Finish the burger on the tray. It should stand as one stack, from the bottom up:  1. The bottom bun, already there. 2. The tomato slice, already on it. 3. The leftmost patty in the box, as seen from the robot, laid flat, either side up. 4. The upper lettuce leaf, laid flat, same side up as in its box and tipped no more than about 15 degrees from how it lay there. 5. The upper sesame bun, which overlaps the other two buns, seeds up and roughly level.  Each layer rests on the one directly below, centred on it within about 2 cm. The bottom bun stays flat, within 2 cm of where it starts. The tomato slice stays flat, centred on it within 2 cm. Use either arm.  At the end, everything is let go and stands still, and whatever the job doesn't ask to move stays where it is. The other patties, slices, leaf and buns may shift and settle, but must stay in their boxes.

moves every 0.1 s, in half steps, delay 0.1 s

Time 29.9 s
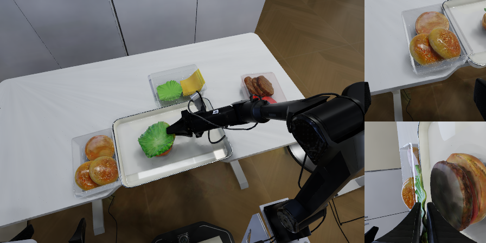C559 R490641325407535492535594501006 L436623259486562577599509511100

R504504499499500502518 L503480521479532525500
R504498501499500502534 L504482524478534527500
R504496501499500502525 L502484525478534527500
R504496499499500502512 L501486527478534527500
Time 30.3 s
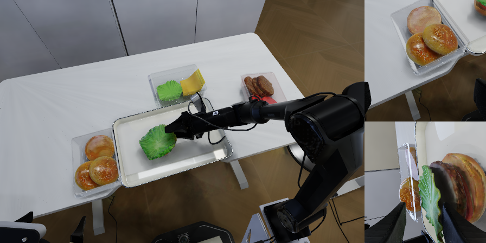C559 R491643325407535492535594502046 L436620263490570571596524489100

R504496499 L503486530478534527500
R504496499 L500488531478536527500
R504496501 L502490532479536525500
R518496501 L506494533478536521500
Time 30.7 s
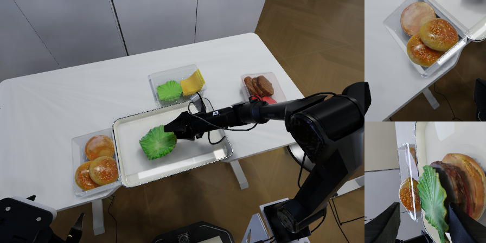C559 R491643325407535492535594501047 L436619267491576564589535470100

R532496502 L505496535479538524500
R541492501 L503498536479538524500
R544488497 L500498537479538524500
R545464495 L502500540480540522500
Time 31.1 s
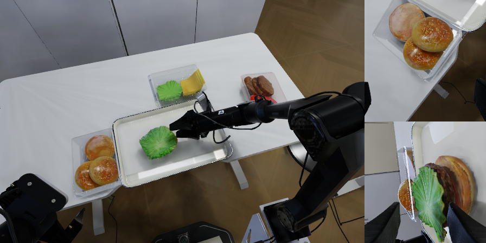C559 R497643327407535493535594499047 L436618273494583555573541446100

R547442494503496503500 L504502540480540522500
R551430503503504505500 L507504537483536518500
R554430514503512505500 L508506533484534514500
R551438518501516504500 L505504528486528513500
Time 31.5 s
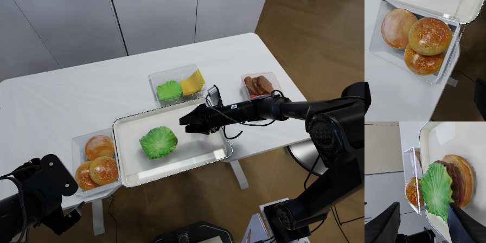C559 R505634329406533498533594501047 L437619279496588547556541428100

R554448529501520502500 L504506530486532515500
R557456536499522502500 L505510535484534514500
R542470528499516502500 L505508526487526511500
R530476520500510500500 L505512528487530511500
